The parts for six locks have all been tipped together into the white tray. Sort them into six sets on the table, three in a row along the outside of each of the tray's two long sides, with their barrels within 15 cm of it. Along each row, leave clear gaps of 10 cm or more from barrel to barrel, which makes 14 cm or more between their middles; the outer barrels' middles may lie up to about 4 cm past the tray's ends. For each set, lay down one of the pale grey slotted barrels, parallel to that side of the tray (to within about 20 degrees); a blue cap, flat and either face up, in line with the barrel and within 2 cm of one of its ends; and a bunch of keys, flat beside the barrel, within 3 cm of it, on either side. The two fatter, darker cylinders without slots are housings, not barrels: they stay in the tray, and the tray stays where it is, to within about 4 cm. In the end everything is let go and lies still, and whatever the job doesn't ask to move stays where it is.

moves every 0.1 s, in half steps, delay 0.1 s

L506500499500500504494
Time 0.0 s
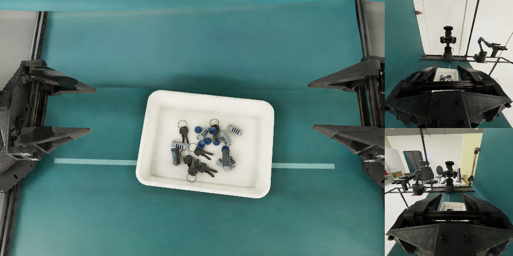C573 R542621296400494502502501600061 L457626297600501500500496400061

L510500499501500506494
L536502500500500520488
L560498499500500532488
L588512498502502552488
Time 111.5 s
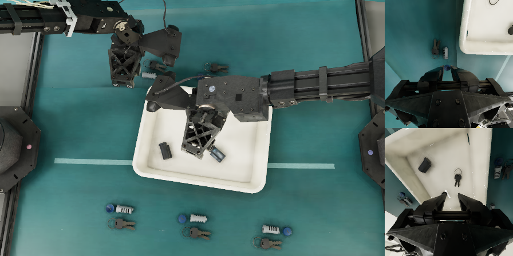C573 R504688305502600501544498590035 L460692346499600499489498401018

L503534508
L500530504
L498524500
L496514498
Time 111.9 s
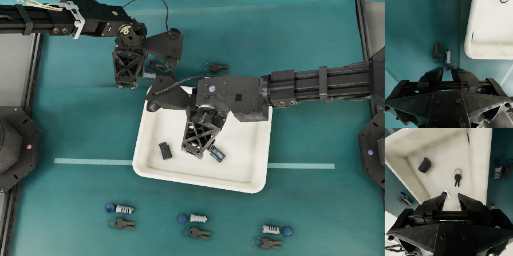C573 R504688305502600501544498590035 L461697347499600499489499401018

L493508495
L493506495500500502514
L491506495500500502507
L493504495
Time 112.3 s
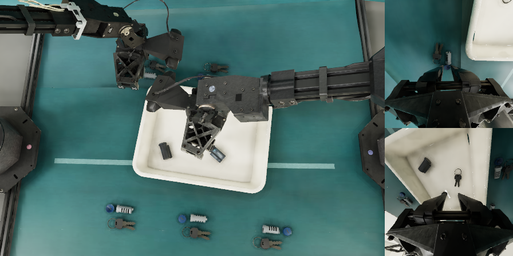C573 R504688305502600501544498590035 L461698348500600499489499401024

L493504495
L496502496
L498502496
hold
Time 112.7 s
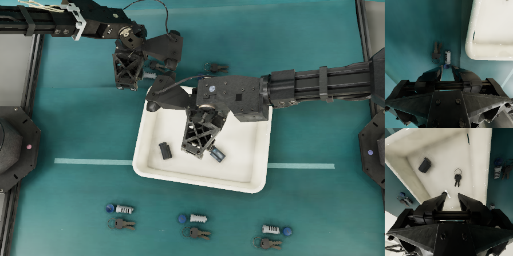C573 R504688305502600501544498590035 L461699347499600499489499401025

L498482498
L496466498
R496500504 L463428490
R495502511 L432396486502504498500
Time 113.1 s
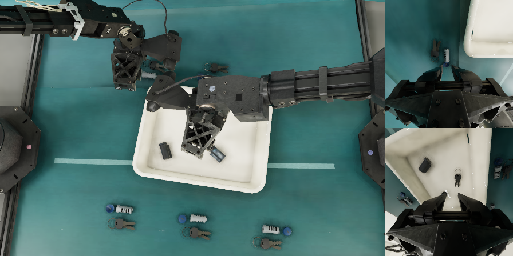C573 R504687305502600501544498590035 L459696346498600498489498401025

R486504520 L399380482502504498536
R477504531 L383380479500504498536
R472510535 L399406482500502498523
R474518535498500496500 L421432483500502500505
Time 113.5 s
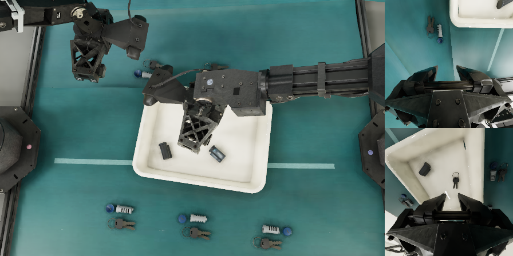C573 R502686309501600501544499590035 L442676343499600499486499401058

R477528531 L458466489
R483534526 L481486494
R489548513 L494496501
R495556505
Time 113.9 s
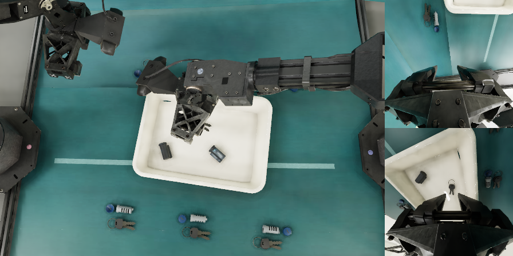C573 R499689314501600500545499589035 L435670341499600499486499401060

R496556502
R502556502
R506546499
R508540499
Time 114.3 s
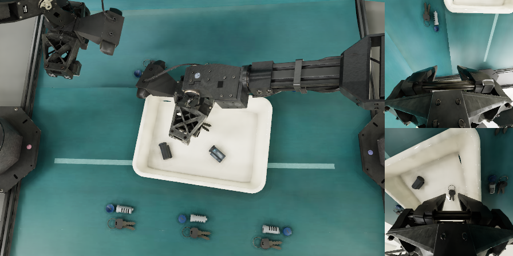C573 R497695314500600501545499589035 L435670341499600499486499401060

R508530497
R508526497
R508522497
R508522499
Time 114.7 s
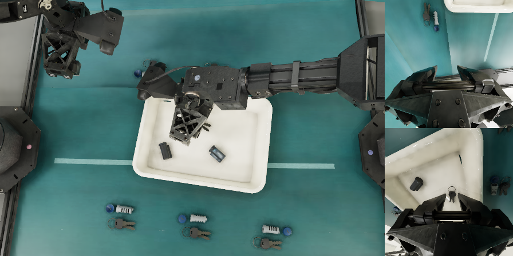C573 R497697314500600501545500589035 L435670341499600499485499401060

R508522499500500496494
R506514501500500498494
R502508500500500498488
R502504500500500498488
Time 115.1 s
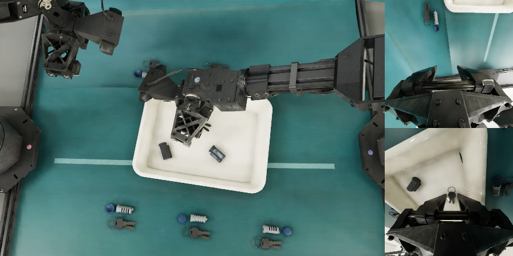C573 R498699314501600500545499590028 L435670341499600499486499401060

R502502500500500500488
R500502502500500500488
R500500500500500500494
R500502500500500500494
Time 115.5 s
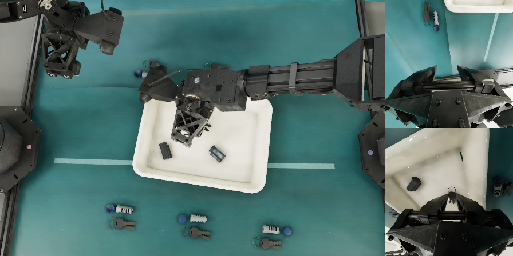C573 R498699314501600500545499589022 L435670341499600499486499401060

R502476500500500500494
R502452500500500500504
R522412514500496500500
R536376530501492506500
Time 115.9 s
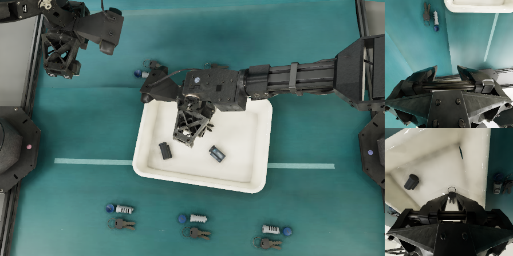C573 R500697314505600499544498590022 L435670341499600499486499401060

R579388557501486508500
R617422575501482506500
R639458586500480504500
R643476586500480504500
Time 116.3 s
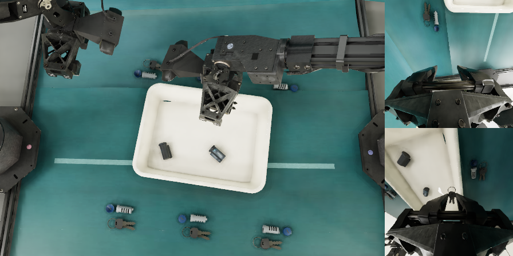C573 R515683324504600499533500594022 L435670341499600499486499401060

R644486582500480504500
R642488580500480504500
R614494565502484504500
R593502552500488502500
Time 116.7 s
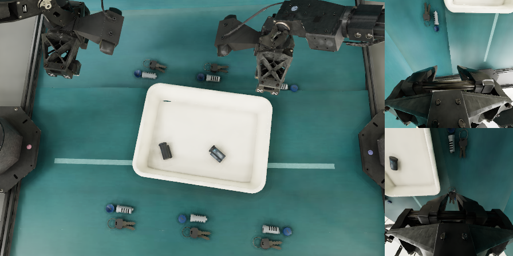C573 R541681339503600499519500598022 L435670341499600499486499401060

R549516524500494502500
R519528508
R502534498
R500540498
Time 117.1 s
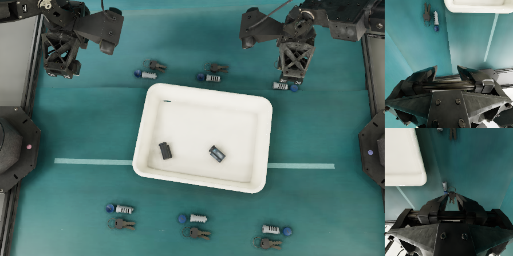C573 R550685344502600500516500599022 L435670341499600499486499401060

R500538496
R500530496
R502518496
R500510496
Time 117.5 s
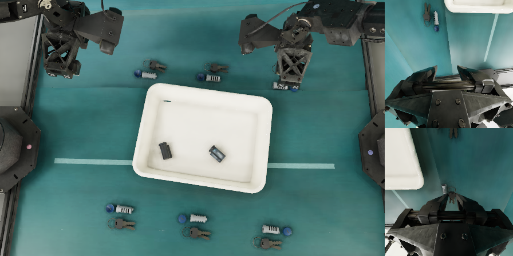C573 R550689344501600500516500599022 L435670341499600499486499401060

R500508496
R500506496
R500504498
R500504498
R500504498
hold
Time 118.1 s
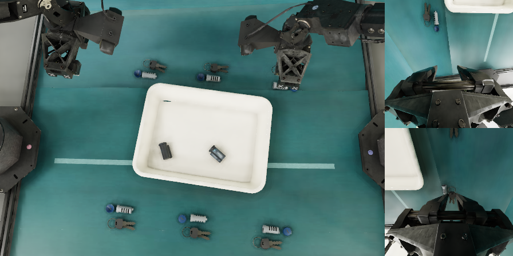C573 R550690344502600500516500599022 L435670341499600499486499401060

hold
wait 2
R500502502500498500500
R501506506
R499514508500496500500
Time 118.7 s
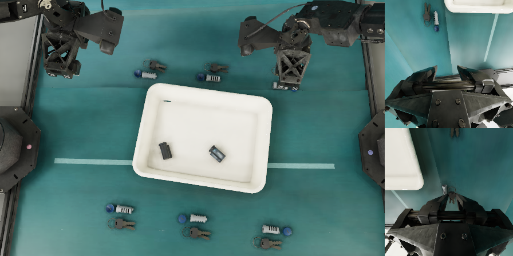C573 R550691344502600499515501599022 L435670341499600499486499401060

R499522512
R499530510
R499536508
R500532504
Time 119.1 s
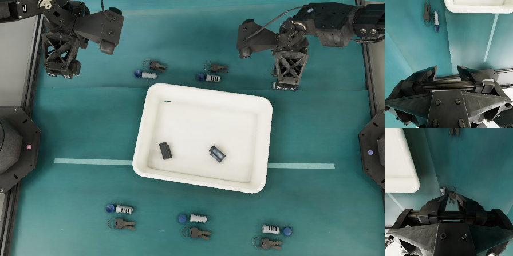C573 R549695345502600499513501599022 L435670341499600499486499401060

R502524502
R502512500
R502506500
R502502500500500500514
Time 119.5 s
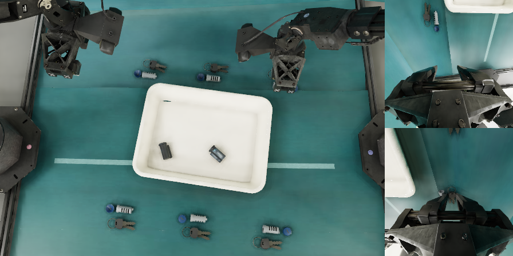C573 R549698345502600499513501599022 L435670341499600499486499401060

R504502500500500500507
hold
hold
hold
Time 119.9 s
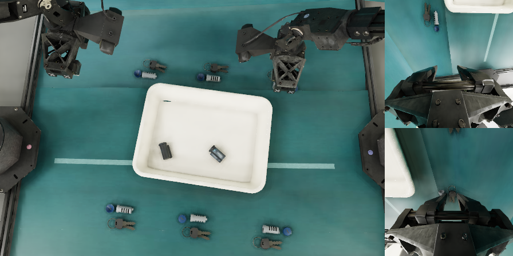C573 R549699345502600499513501599029 L435670341499600499486499401060

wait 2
R500488500
R500476498
R522442477
R541412457
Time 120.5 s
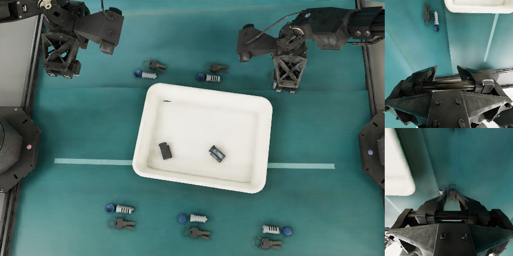C573 R551697344503600498513501599029 L435670341499600499486499401060

R572396427502502502532
R590396405502502502532
R597404396500502502520
R600414394
